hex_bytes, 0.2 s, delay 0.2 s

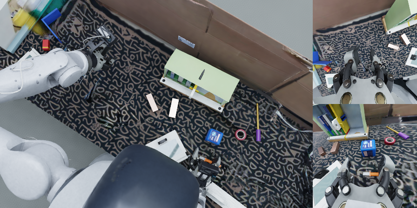R 204 1208 9, 33 24 91, 92 15 -37, 83. L -168 1055 358, 45 79 42, 68 0 -74, 28. Camera 1272, 0 99 17, 100 0 0

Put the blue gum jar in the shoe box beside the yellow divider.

7E88398277AD7DF7414E7800800800800800800C26
